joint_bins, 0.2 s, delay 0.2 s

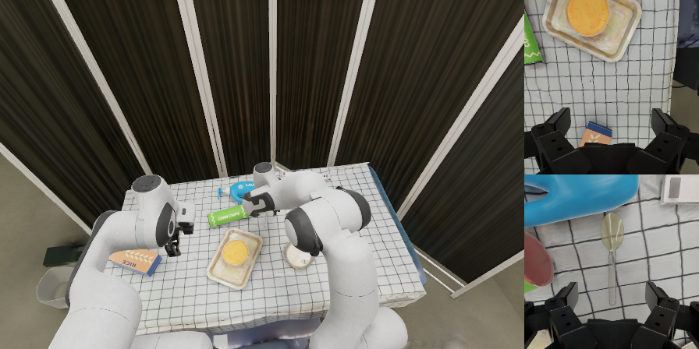R joints 13 31 6 -112 -6 143 -12, 586 -58 63, 0 -1 -100, -18 -98 1, 72. L joints 1 -41 -1 -153 1 113 46, 338 254 323, 3 2 -100, -100 2 -3, 85. Camera -109 -22 1158, 65 -3 -76, -8 -100 -3

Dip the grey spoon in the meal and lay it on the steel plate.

128 130 128 128 129 130 127 99 128 128 128 128 128 128 128 255
